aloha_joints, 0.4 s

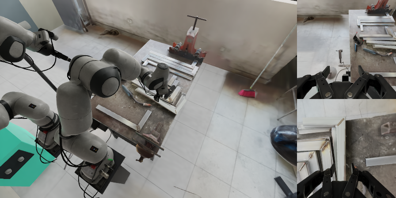R joints 5 24 -18 -120 13 144 75, 573 -341 94, 2 0 -100, -99 14 -2, 55. L joints 8 -64 5 -162 -2 127 11, 351 266 411, 50 -1 -86, 0 -100 0, 89. Camera 1 -559 971, 49 28 -83, 49 -87 0
[0.145, -1.121, 0.080, -2.829, -0.034, 2.222, 0.200, 1.00, 0.082, 0.424, -0.310, -2.092, 0.225, 2.507, 1.310, 0.61]

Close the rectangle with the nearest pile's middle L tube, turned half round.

[0.145, -1.121, 0.080, -2.829, -0.034, 2.222, 0.200, 1.00, 0.074, 0.492, -0.326, -1.997, 0.248, 2.446, 1.281, 0.61]
